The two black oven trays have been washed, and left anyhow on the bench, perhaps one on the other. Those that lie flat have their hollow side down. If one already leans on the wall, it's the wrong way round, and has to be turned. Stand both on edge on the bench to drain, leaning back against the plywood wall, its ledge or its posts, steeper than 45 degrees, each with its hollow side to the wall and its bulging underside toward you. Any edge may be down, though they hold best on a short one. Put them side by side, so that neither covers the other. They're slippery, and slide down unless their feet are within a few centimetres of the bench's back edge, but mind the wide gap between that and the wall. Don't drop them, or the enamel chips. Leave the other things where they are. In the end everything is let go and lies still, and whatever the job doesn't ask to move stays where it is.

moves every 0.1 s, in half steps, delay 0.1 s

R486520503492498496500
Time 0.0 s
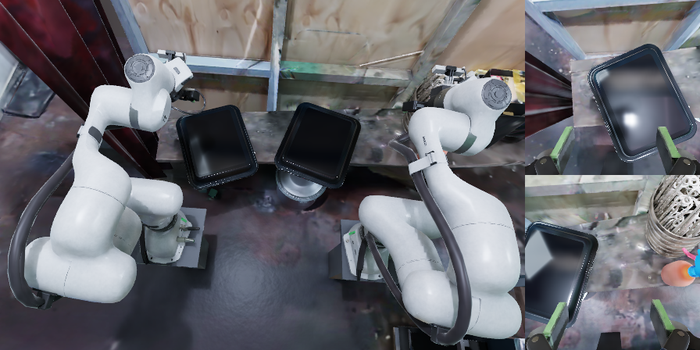C566 R629708401503587550600503491085e600667254 L430713416501589546600504491086e404667269

R474542505482498493500
R453574511469496486494
R443588513463496480494
R434594508460496474487
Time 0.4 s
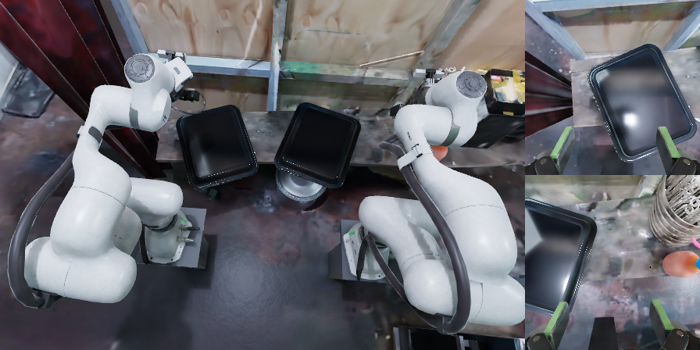C566 R621720402508593535600494494082e599661261 L430713416501589546600504491086e404667269

R436588504464494472492
R438584497470492466483
R440582493474490461489
R439578489480488459480
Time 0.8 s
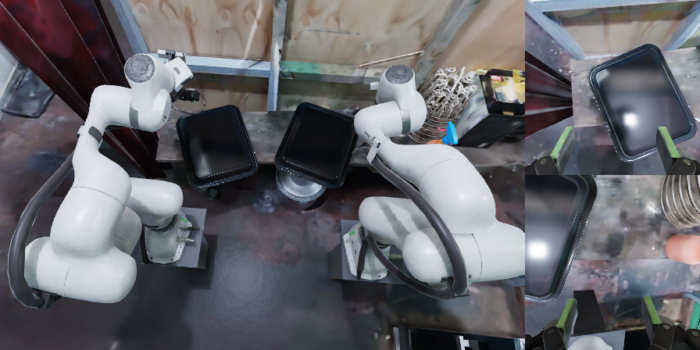C566 R608739402529595511595471504065e597649278 L430713416501589546600504491086e404667269

R441572491484486459489
R443564491492482456480
R441562491496480456489
R441560489502478458483
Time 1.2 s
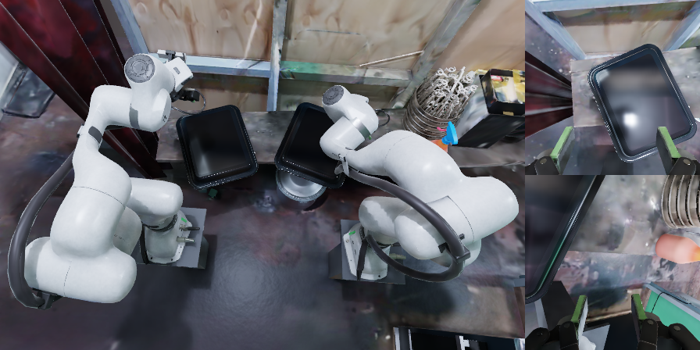C566 R595755399556583508580444520043e592644294 L430713416501589546600504491086e404667269

R439558489506476460492
R437556487512470465490
R435554486514468467500
R433554482516466471500
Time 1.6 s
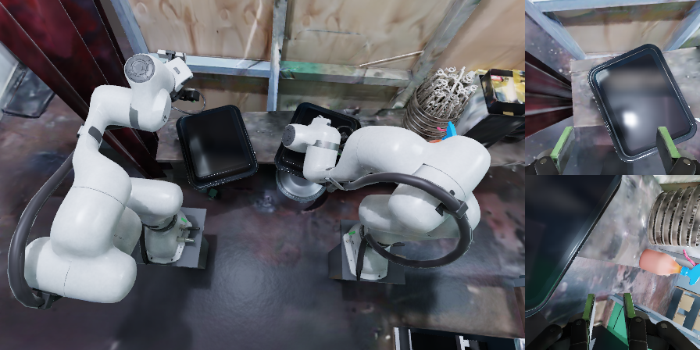C566 R582767395573563526555423531029e588642314 L430713416501589546600504491086e404667269

R431554484517468477500
R460536494509480489500
R457536486511476489500
R437536478519462487500
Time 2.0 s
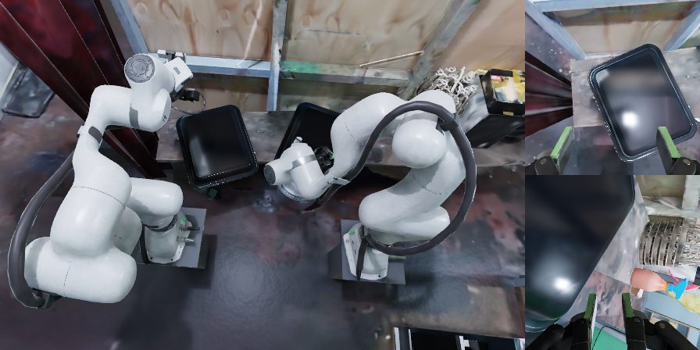C566 R571777392574549546537413534027e590649348 L430713416501589546600504491086e404667269

R421562448521456487500
R431568454517460489500
R432564460516458495500
R429564444516454499500
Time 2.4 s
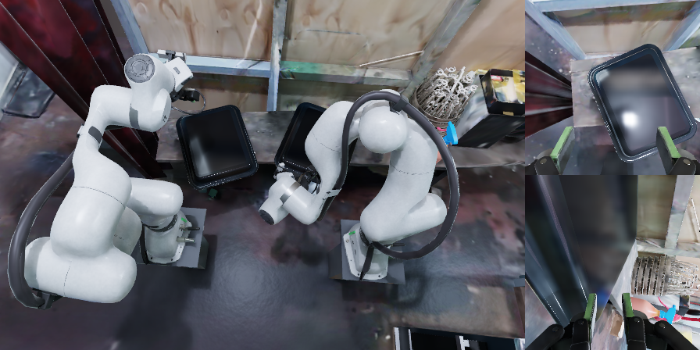C566 R558787384561537570521407531027e576661361 L430713416501589546600504491086e404667269

R449564453512462499500
R465560476510472499500
R486548505504488500500
R501536514
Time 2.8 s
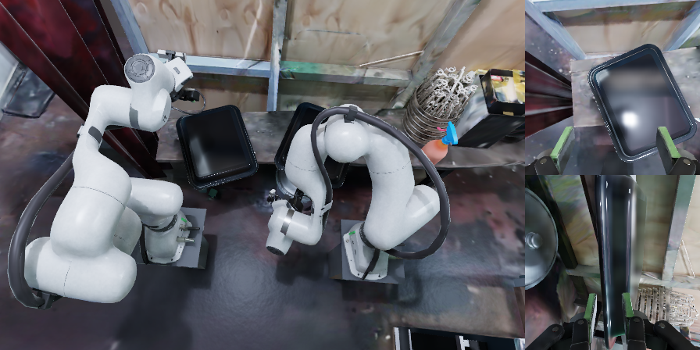C566 R546801375538530588511404527027e556677361 L430713416501589546600504491086e404667269

R503514514
R498506504
hold
hold
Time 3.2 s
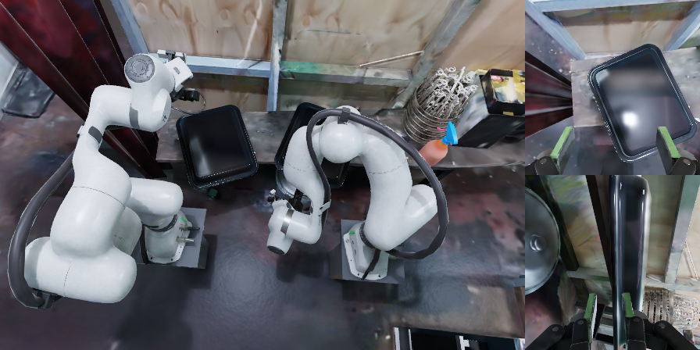C566 R546804376537529588511404527027e554680363 L430713416501589546600504491086e404667269

hold
hold
R507500518
R512500535
R515502545
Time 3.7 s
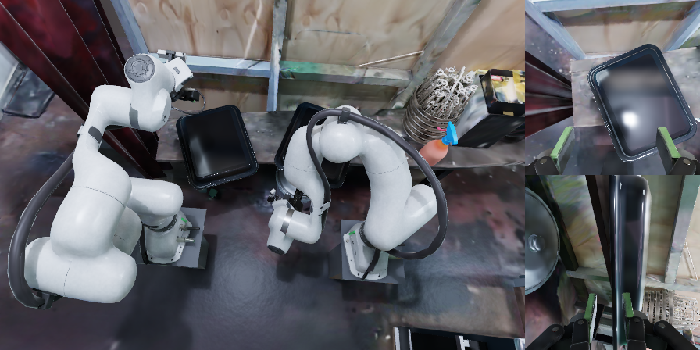C566 R547804378538529588511404527027e555680363 L430713416501589546600504491086e404667269

R512504539
R507502526
R503500518
R500498508
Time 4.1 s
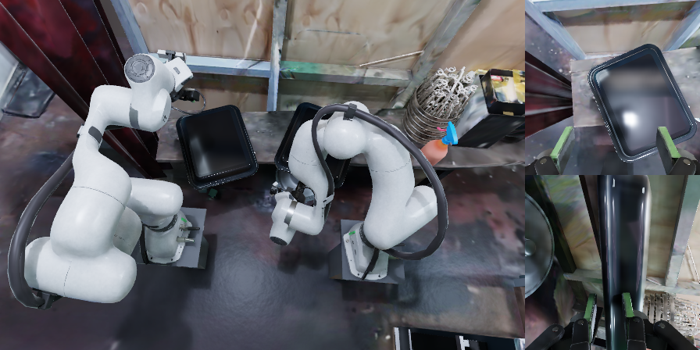C566 R549805385538529588511404527027e558678365 L430713416501589546600504491086e404667269

hold
R500500500500498502472
R500500500500498502472
R500500500500498500475
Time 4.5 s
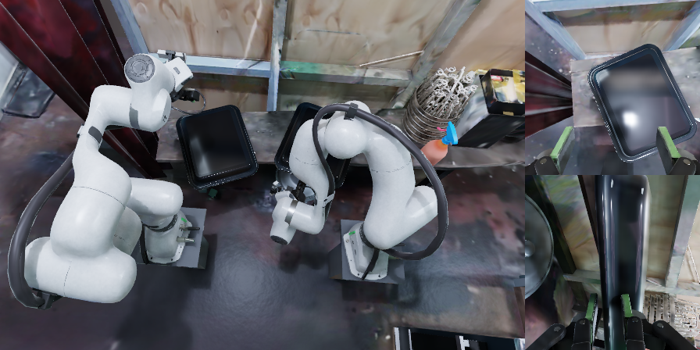C566 R549805386537529588511404527020e558678365 L430713416501589546600504491086e404667269

R500500502500498500486
R500500502500498500488
R498500502500500500488
R498500500500500500488
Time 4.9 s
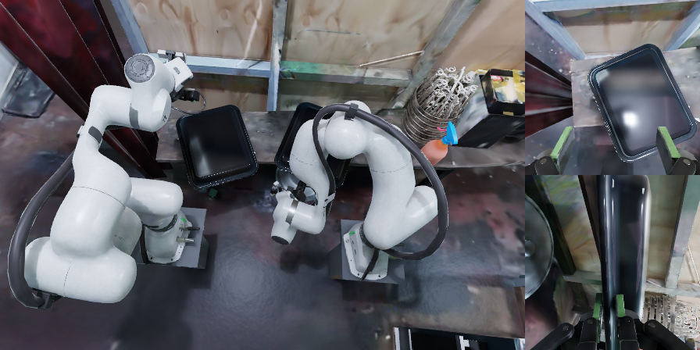C566 R549805386537529588511404527012e559677364 L430713416501589546600504491086e404667269

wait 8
R500482500
R500466500
R502432500498500502490
R504414502496500502490
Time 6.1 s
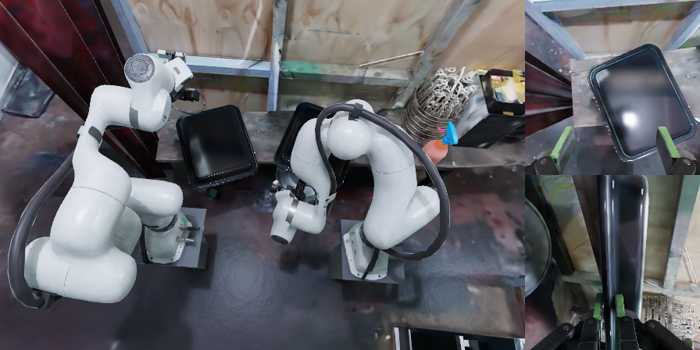C566 R549800386536530588511404527011e562672361 L430713416501589546600504491086e404667269

R506394506490500505490
R508386508486500505491
R511380511480500507491
R513380513478500509492
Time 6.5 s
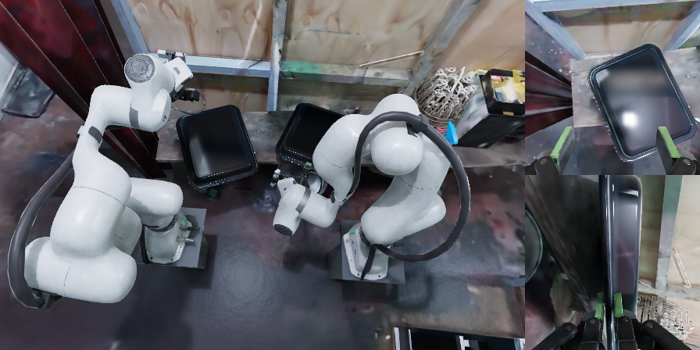C566 R549780387535538586514407535008e579650339 L430713416501589546600504491086e404667269

R513376517473502512493e621488151
R513358525467502516493e642526202
R510344535457500524494e662542277
R504340540452496529494e662542361
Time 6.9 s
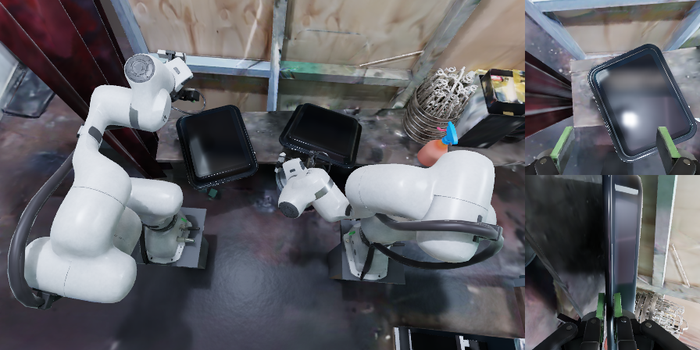C566 R552764390537548580516412545007e594642298 L430713416501589546600504491086e404667269

R511354549450496529494e637528440
R519362559449496527494e604514492
R528380569449498523494e566498526
R534402570453500519494
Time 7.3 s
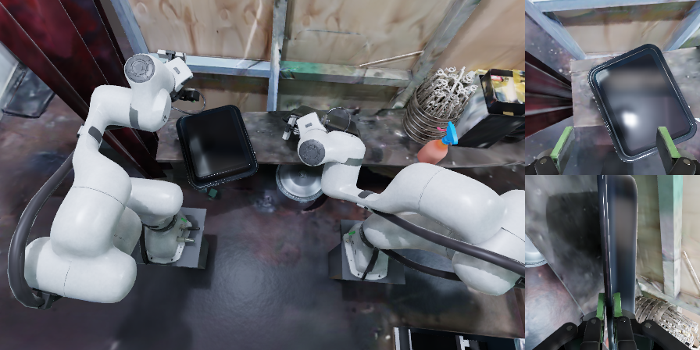C566 R555735401524577559529436571006e617647283 L430713416501589546600504491086e404667269

R532426578459502514494
R531440582465500512494
R537450590467500512494
R539456594467500512494
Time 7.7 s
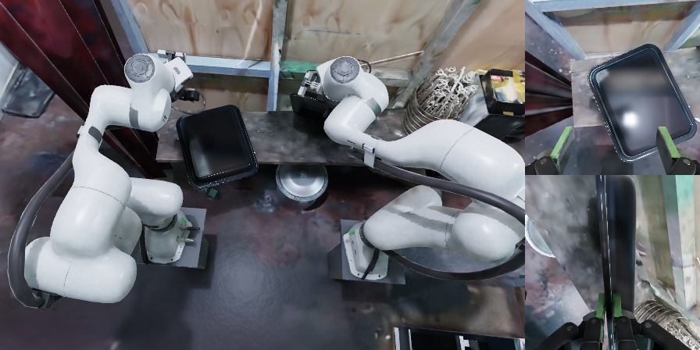C566 R562720418514593535535462586006e619643296 L430713416501589546600504491086e404667269

R535468588470502510494
R533476582474502509494
R528486565480502507494
R525492553482500507494
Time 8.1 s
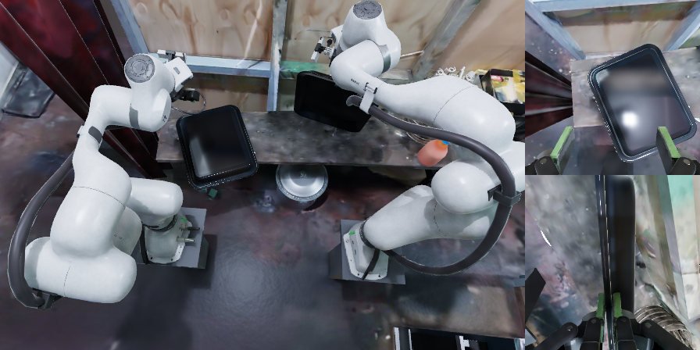C566 R568714434507598518537481591006e612640312 L430713416501589546600504491086e404667269

R515482523488500503494
R508468502492502502494
R501450482494506502494
R501438482494508502494
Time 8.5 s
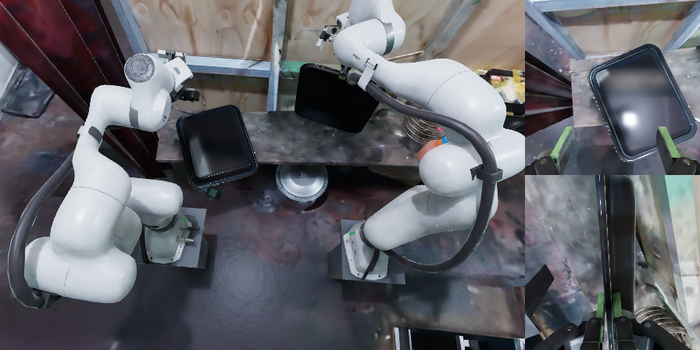C566 R571711440504600509537490592006e608640321 L430713416501589546600504491086e404667269

R499438478490530505494
R495436476486550507494
R495456480488564505494
R495476488494574502494
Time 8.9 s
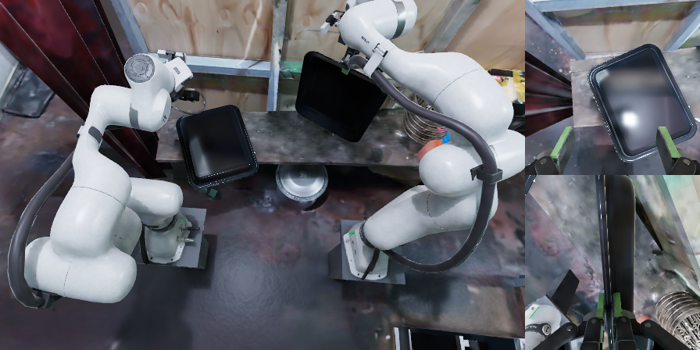C566 R570698435500600501561499579006e608640321 L430713416501589546600504491086e404667269

R492496496500576500494
R492496500500576500494
R494496508500576500494
R495496512500576500494
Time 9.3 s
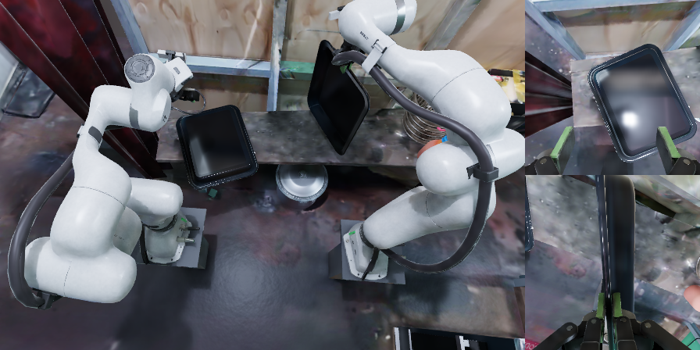C566 R568696434500600500594500533006e607640322 L430713416501589546600504491086e404667269

R493496518500576498494
R491494519500576498494
R495494524500576500494
R497494526500576500494
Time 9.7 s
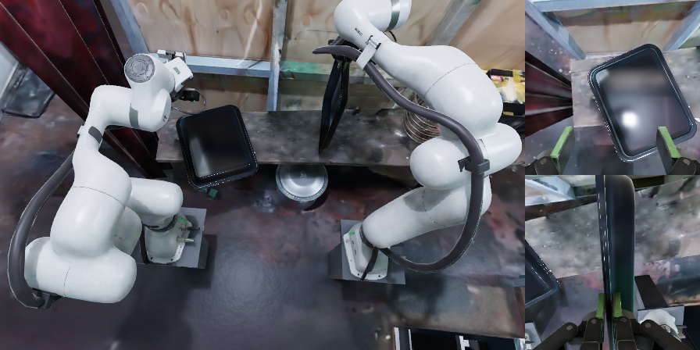C566 R566697438500600500599500483006e604640325 L430713416501589546600504491086e404667269

R496494530500576500494
R494494534498576500494
R496496538498576500494
R498494540498576500494
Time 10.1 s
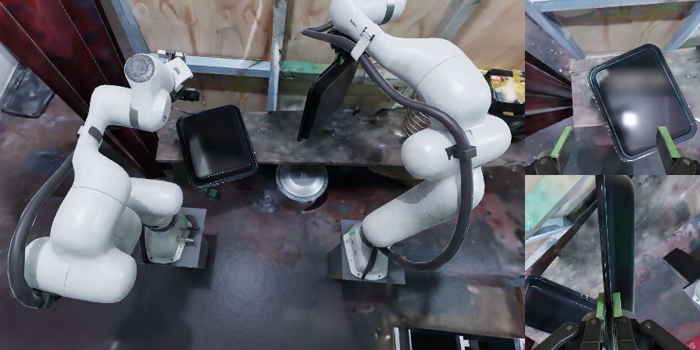C566 R565697445500600500568500426006e601642332 L430713416501589546600504491086e404667269

R496502544496576498494
R497510548494576498494
R501520552492564498494
R501524548492554500494
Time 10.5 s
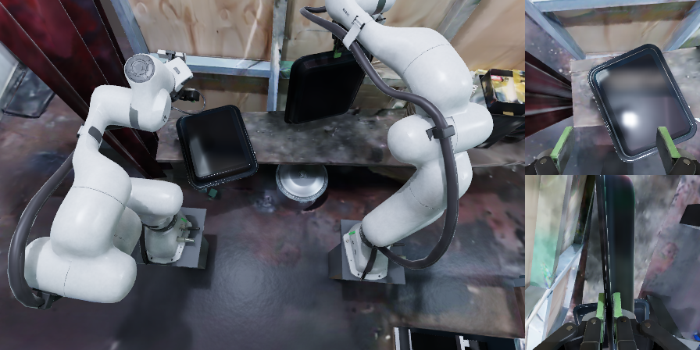C566 R563699455500600498518498402006e596645342 L430713416501589546600504491086e404667269

R502518538492540500494
R502514534494528498494
R503504526496514498494
R505498518
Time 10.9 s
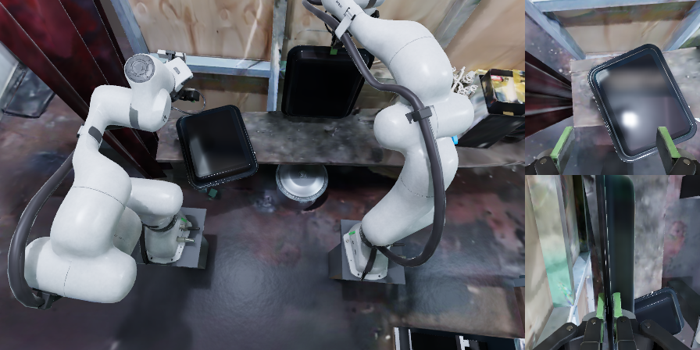C566 R563704463500600494493494400006e593650352 L430713416501589546600504491086e404667269

R506494506
R508494500
R506496496
R506496498
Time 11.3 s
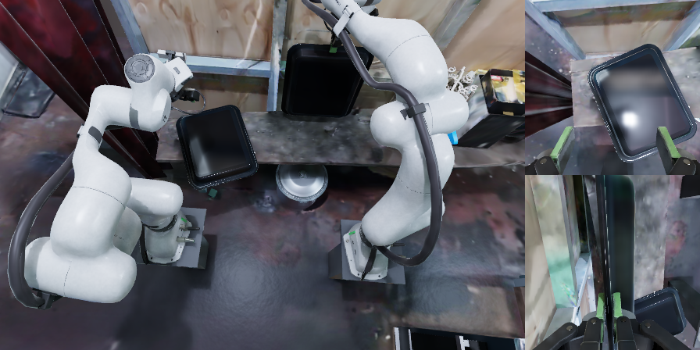C566 R563705465500600493492493401006e592652355 L430713416501589546600504491086e404667269

R506496498
R506496498
R504496498
R502496498
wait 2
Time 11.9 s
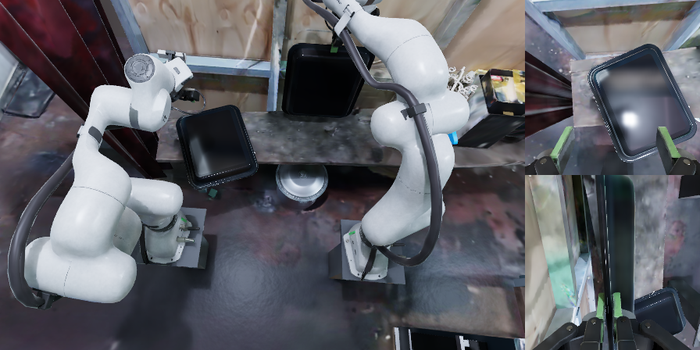C566 R564704465500600493492493401006e592652355 L430713416501589546600504491086e404667269

hold
R500506502
R500510504502502500494
R502518506504502500494
R502522508506502500494
R504518504
R502512504504500498494
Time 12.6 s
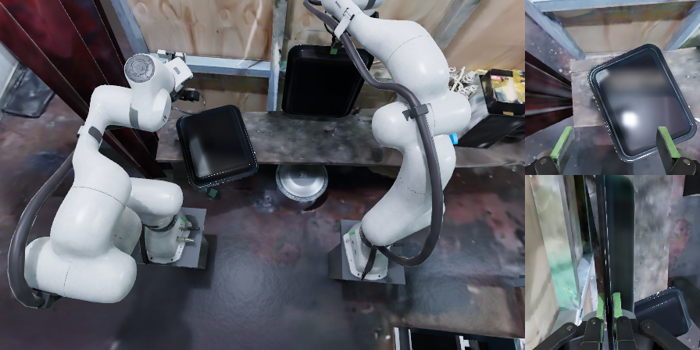C566 R564708466500600495490495401006e593651354 L430713416501589546600504491086e404667269

R500508502
R500510500
R502510498
R502508502
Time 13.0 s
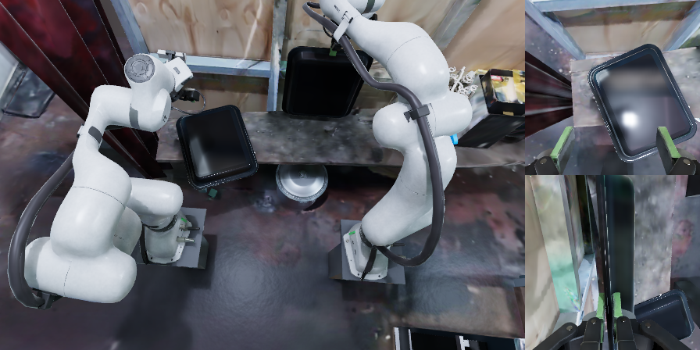C566 R564710466500600496490496401006e593651353 L430713416501589546600504491086e404667269

R500504502
R500504500
R500504500502500500514
R500502502502500500508
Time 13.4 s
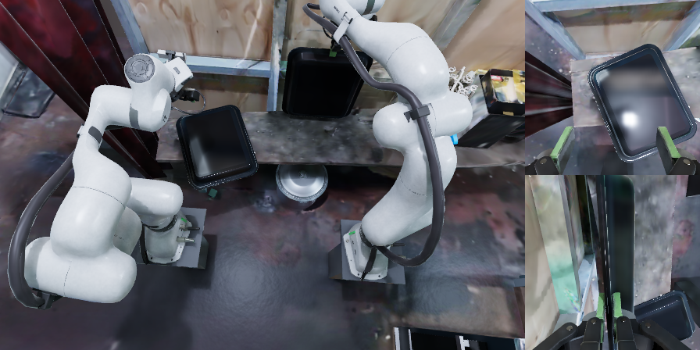C566 R564711466500600496490496401006e593650353 L430713416501589546600504491086e404667269

R500500500502500500508
R502506498
R500512500
R500506504
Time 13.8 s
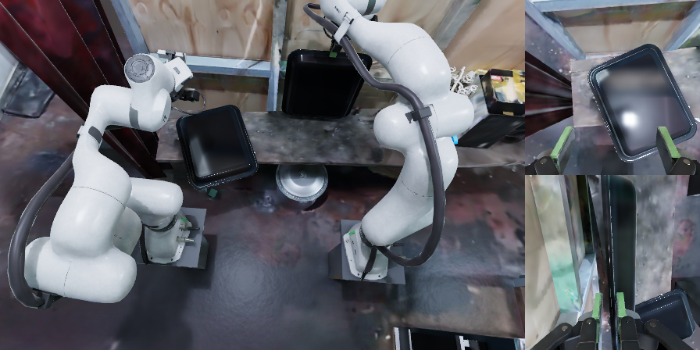C566 R564710466500600496490496401014e593650352 L430713416501589546600504491086e404667269

hold
hold
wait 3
R501498522498498500500
R505498546496496500500
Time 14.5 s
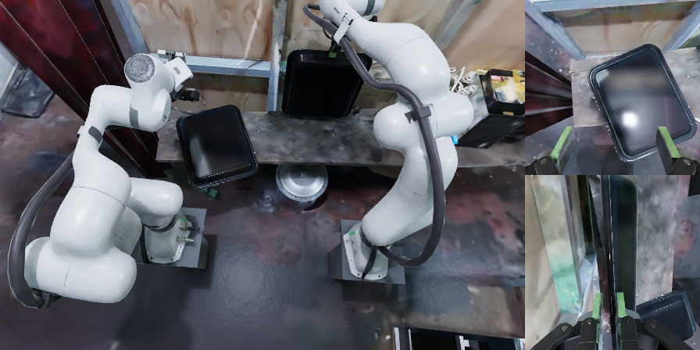C566 R564711466500600497490497401014e593650353 L430713416501589546600504491086e404667269

R505502562
R503504560
R500500530498500502515
R498498506496500502515
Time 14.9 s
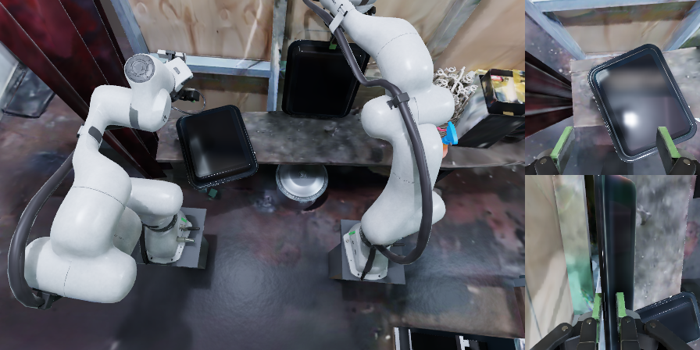C566 R565712478500600495491495400015e590659365 L430713416501589546600504491086e404667269

R500502498498500502526
R500504502500500500517
R498510504502500500528
R500514504504498500522
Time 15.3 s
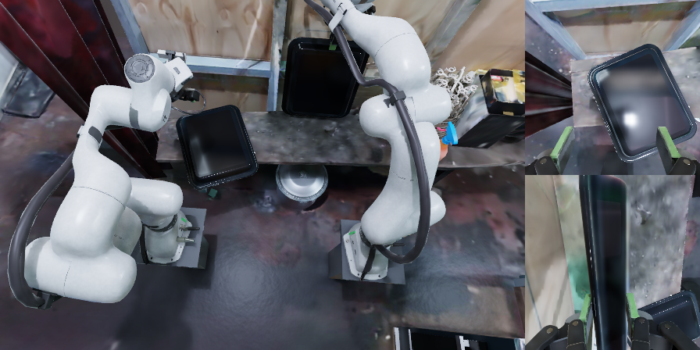C566 R565712479500600495491495401040e590661367 L430713416501589546600504491086e404667269

R500516504506498500526
R500516504508500500517
R500522506512500499529
R500526508516500499523
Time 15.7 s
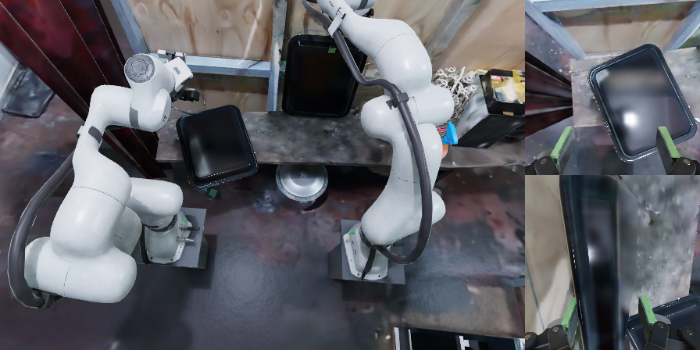C566 R565715481500600499492499400063e590659365 L430713416501589546600504491086e404667269

R503524512522500499513
R503518518526500499500
R503518518528500498500
R503518518528500498500
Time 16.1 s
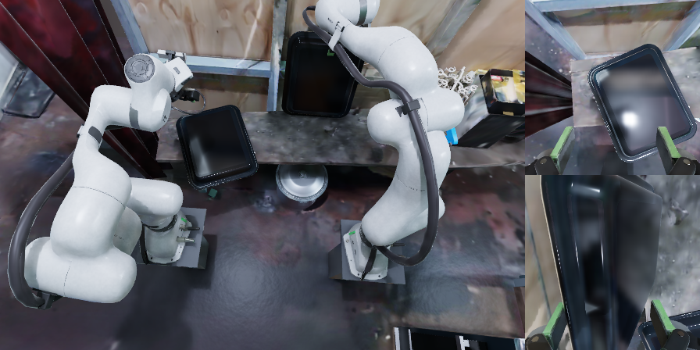C566 R566720485502599515492515401085e591654358 L430713416501589546600504491086e404667269

R503516516526500497500
R503514512526500497500
R502510508520500499500
R502506502516500499500
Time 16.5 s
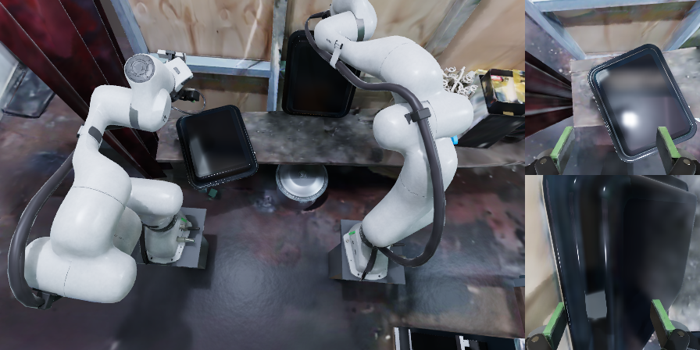C566 R566722490504594534492534406085e592650352 L430713416501589546600504491086e404667269

R502502498
R502502496
R500502496
R500502496
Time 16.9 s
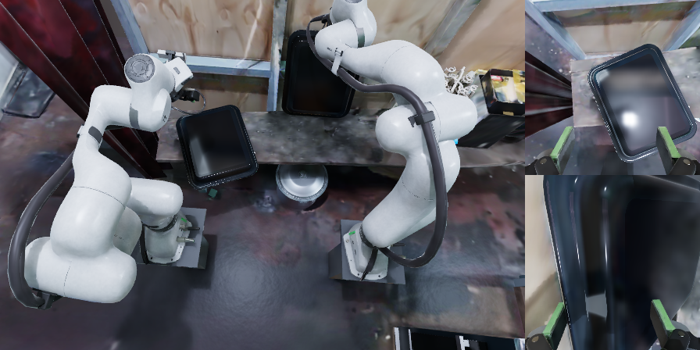C566 R566723491504591541493541409086e593649350 L430713416501589546600504491086e404667269

R500502496
R500502496
R500502496
R500502496
R500502496
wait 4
R500496498
R500490500
R500482500
R500476502
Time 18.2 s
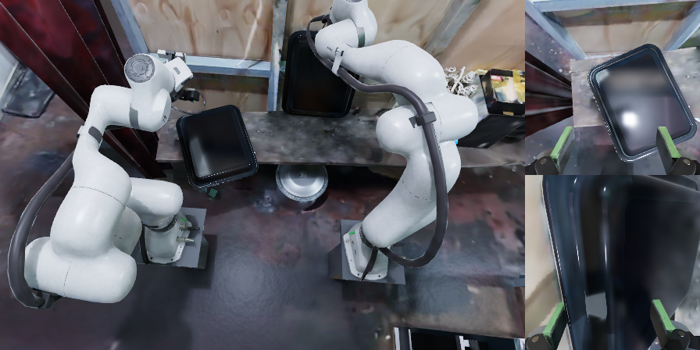C566 R566722490504592540492540409086e593648349 L430713416501589546600504491086e404667269

R500462498
R500454494
R503442474
R508436456
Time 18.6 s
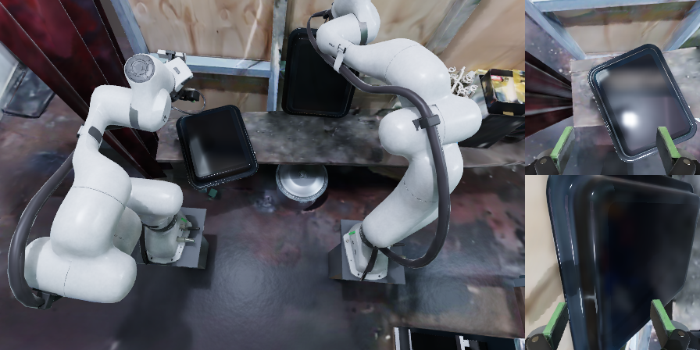C566 R566717488504592540492540409086e594647347 L430713416501589546600504491086e404667269

R514436427
R517442411
R519458417
R518468429
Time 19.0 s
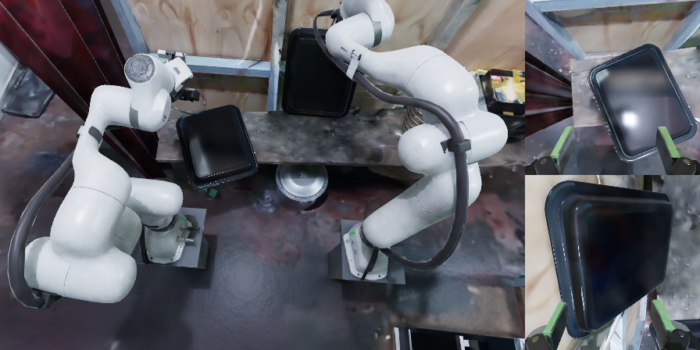C566 R569705471504592539493540408086e601642332 L430713416501589546600504491086e404667269

R512482467
R504490496
R499494512
R499492512
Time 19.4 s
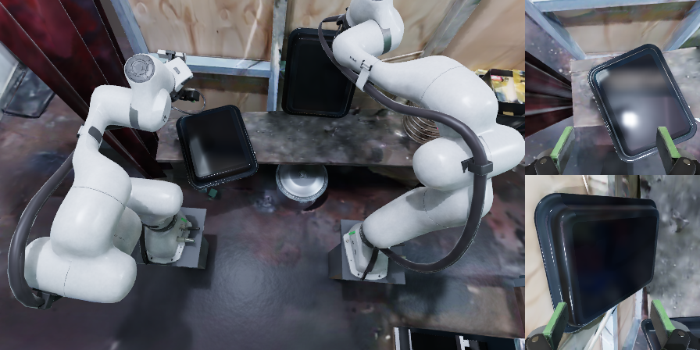C566 R571703463504592539493540408086e606640324 L430713416501589546600504491086e404667269

R501486510
R500488508
R500494504
hold
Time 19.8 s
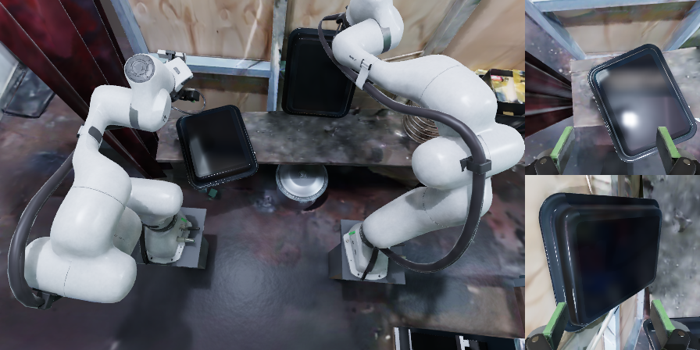C566 R571702465504591540493540409086e605640324 L430713416501589546600504491086e404666269

hold
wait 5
L510522493492502504500
L521542487487502511500
L537574480477502519494
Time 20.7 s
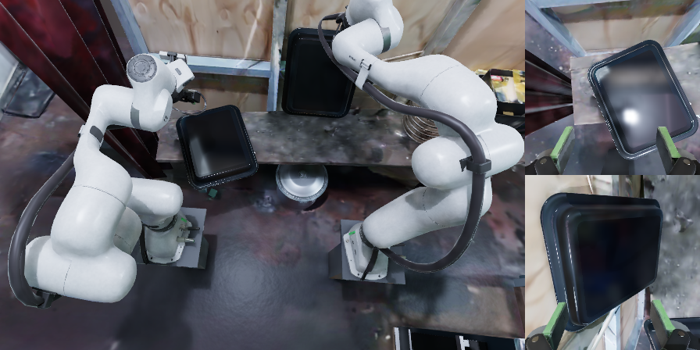C566 R571702465504591541493541409086e605640324 L431714415500590544599505490086e404666269

L545590475471504526494
L546598467472506532486
L544592465476506535491
L536590456482508539480
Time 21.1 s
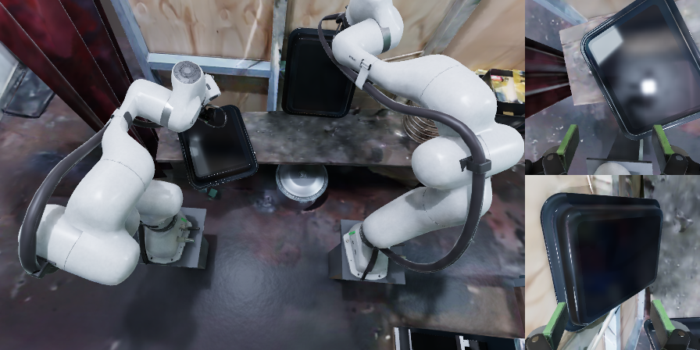C566 R571702465504591541493541409086e605640324 L440736408482595524596523483074e409656281

L534590456486510543488
L528584456492514544477
L528578458496516544487
L524570463504520542478
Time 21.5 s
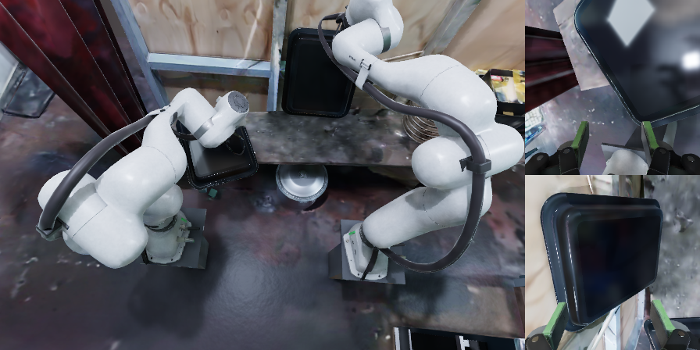C566 R571702465504591541493541409086e605640324 L446753398457589518584546472058e416650291

L524568463508522540487
L524564465514526537483
L524562469516528533490
L524558471518530529492
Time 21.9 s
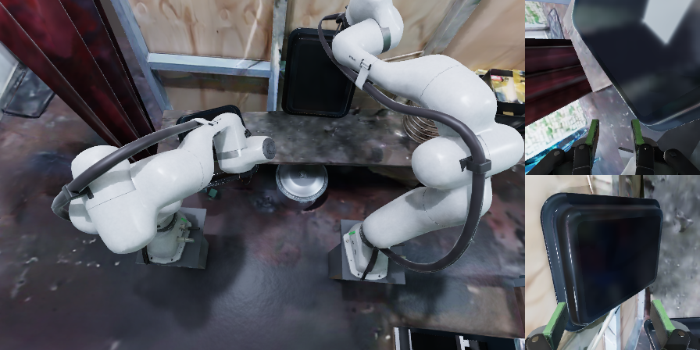C566 R571702465504591541493541409086e605640324 L451769389436569534557572462032e426647301

L526556470520532527500
L528556468523534523500
L530558466523538521500
L530562460525544517500
